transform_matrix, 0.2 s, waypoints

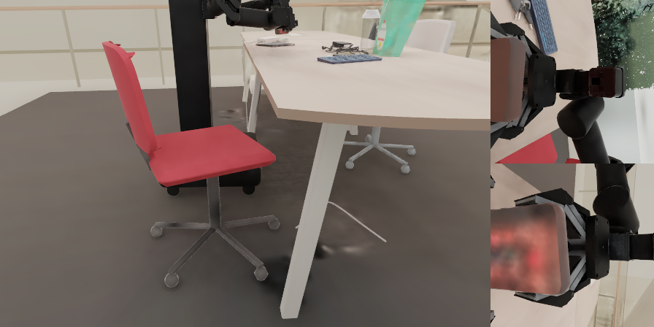R 241 -10 132, -2 98 -21, 100 4 9, 106. L 236 -13 176, 7 -95 -30, -100 -4 -9, 73. Camera 17 -1898 202, 1 91 -41, 100 -2 -1
right matrix: -0.096 0.995 -0.020 0.241 0.204 0.040 0.978 -0.010 0.974 0.089 -0.207 0.132; gripper: 0.106
left matrix: -0.073 -0.995 0.066 0.236 -0.307 -0.041 -0.951 -0.013 0.949 -0.090 -0.303 0.176; gripper: 0.073

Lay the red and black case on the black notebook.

right matrix: -0.097 0.995 -0.020 0.242 0.207 0.040 0.978 -0.042 0.974 0.090 -0.209 0.132; gripper: 0.107
left matrix: -0.074 -0.995 0.067 0.236 -0.309 -0.041 -0.950 -0.013 0.948 -0.091 -0.304 0.176; gripper: 0.031
